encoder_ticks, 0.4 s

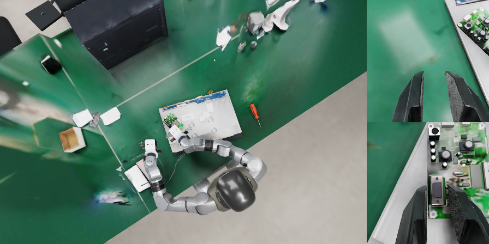R joints -61 10 38 41 63 33 -53, 363 78 26, 67 10 -74, 15 -99 0, 20. L joints -45 62 -27 9 -49 48 -23, 376 199 87, 61 -35 -71, -52 -86 -2, 21. Camera 269 75 1338, 8 -5 -100, -55 -84 0
1355,2159,2478,2518,2762,2419,1444,20,1538,2758,1745,2148,1490,2591,1781,21

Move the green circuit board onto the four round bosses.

1355,2159,2482,2520,2759,2415,1445,0,1538,2758,1745,2148,1490,2591,1781,20
